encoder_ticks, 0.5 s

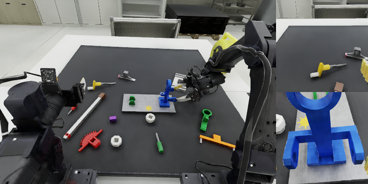R joints -5 127 80 -59 -59 -100, 357 -151 81, -5 87 -49, 99 -1 -13, 88. L joints 9 1 0 -2 7 0, 245 273 213, 100 -1 -4, -1 -100 1, 88. Camera -155 38 522, 76 -1 -65, 2 -100 4
1995,3492,2953,1372,1371,905,88,2147,2059,2051,2024,2123,2053,88

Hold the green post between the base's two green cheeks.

1992,3430,2953,1333,1460,1074,65,2147,2059,2051,2024,2123,2053,88
